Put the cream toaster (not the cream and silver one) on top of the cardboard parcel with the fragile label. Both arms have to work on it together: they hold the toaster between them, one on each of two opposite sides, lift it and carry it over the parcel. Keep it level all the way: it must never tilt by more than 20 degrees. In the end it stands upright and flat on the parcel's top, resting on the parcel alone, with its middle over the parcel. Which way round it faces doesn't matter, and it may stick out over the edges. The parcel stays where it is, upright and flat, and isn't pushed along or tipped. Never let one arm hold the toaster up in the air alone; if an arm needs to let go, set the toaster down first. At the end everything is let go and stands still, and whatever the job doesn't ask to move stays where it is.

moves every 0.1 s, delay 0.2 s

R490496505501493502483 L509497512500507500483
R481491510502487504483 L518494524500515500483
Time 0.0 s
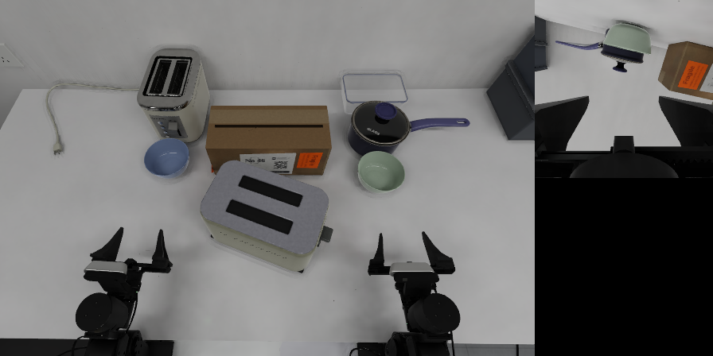C562 R576669303504510599402522502088 L424664304505504600400498505088

R482489508503488504491 L516488520504514499491
R481485507504487505500 L518479520507515499500
R478485508503485506500 L521479524506518499500
R472484508503481507500 L524480527505522499500
R472483507504481507500 L524480525506522499500
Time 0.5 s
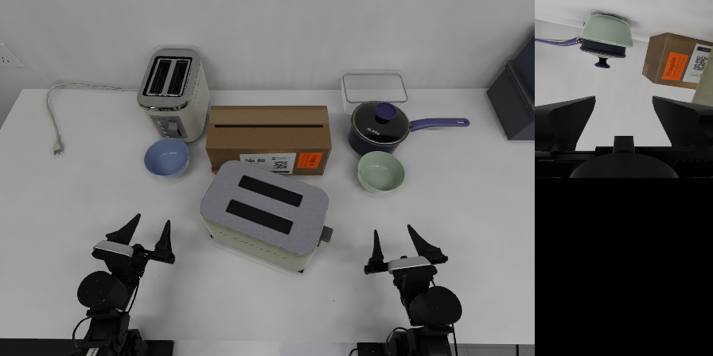C562 R567667307484510598403515483072 L432666315527508596404501527072

R473484505503481507500 L523483523506522499500
R474485503503481507500 L522487521504522500500
R475487501502481507500 L520489518503522500500
R476488499501481507500 L519491516503522499500
R477488498501481507500 L517494514502522499500
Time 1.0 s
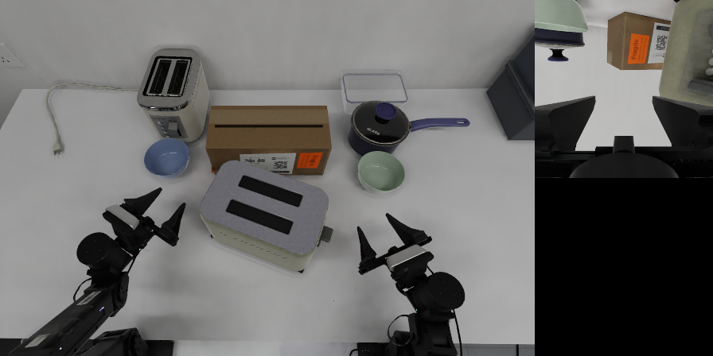C562 R555663309455505589411505455072 L442661326559504581419502559072

R477490496500481507500 L515495513502522499500
R479493494501481505500 L513498511501522499500
R480495493501480503500 L511500510500522500500
R481497491501480501500 L509501508500522500500
R483497490502481500500 L507503507499521500500
